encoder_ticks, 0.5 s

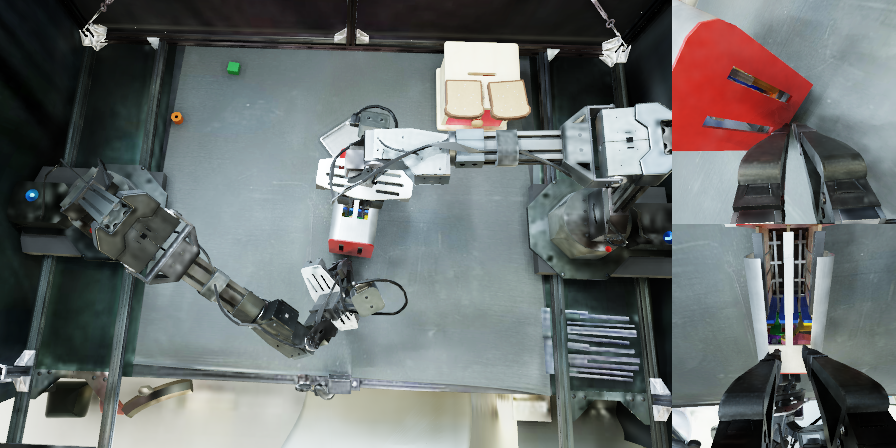R joints -1 14 -8 1 79 97, -7 -21 178, 0 6 -100, -11 -99 -6, 17. L joints -32 41 -4 57 75 -81, -89 -6 42, 74 -34 -58, -66 -49 -56, 0. Camera -277 1 1035, 26 2 -97, 4 -100 -1
2035,2211,1961,2056,2943,3147,17,1689,2513,2001,2696,2901,1126,0

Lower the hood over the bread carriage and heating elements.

2035,2211,1961,2056,2943,3147,16,1716,2497,2033,2710,2878,1126,0
